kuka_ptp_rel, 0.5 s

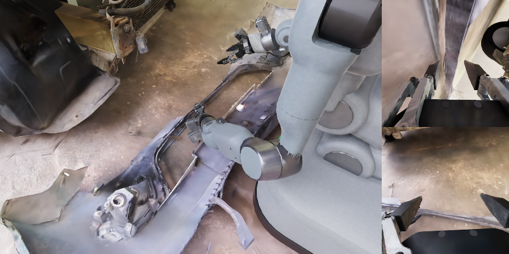R joints -91 69 23 114 21 -27 6, 416 -205 232, 79 14 -59, 15 -99 -3, 101. L joints 61 -80 7 -56 -114 14 9, 431 -54 35, 65 -61 -45, 56 -2 83, 44. Camera -46 689 954, 37 -53 -76, -82 -57 0

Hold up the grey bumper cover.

L: PTP_REL {A1 -2.70, A2 0.02, A3 3.98, A4 2.79, A5 -3.08, A6 -1.36, A7 1.54}
